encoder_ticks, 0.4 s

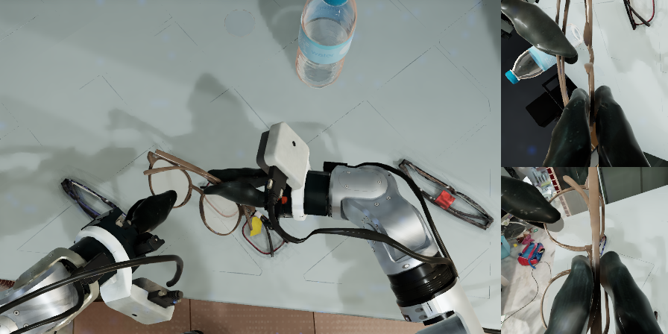R joints -47 -14 19 25 27 34 51, 354 69 137, 23 96 -18, 92 -28 -29, 5. L joints -26 56 -8 -2 45 -48 -36, 333 124 157, 60 -59 -54, -1 68 -74, 3. Camera 158 48 847, 29 -3 -96, -9 -100 0
1512,1894,2267,2329,2356,2432,2631,5,1753,2680,1956,2021,2557,1505,1644,3

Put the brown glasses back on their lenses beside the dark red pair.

1511,1895,2269,2332,2359,2426,2635,0,1755,2680,1957,2023,2560,1502,1649,30
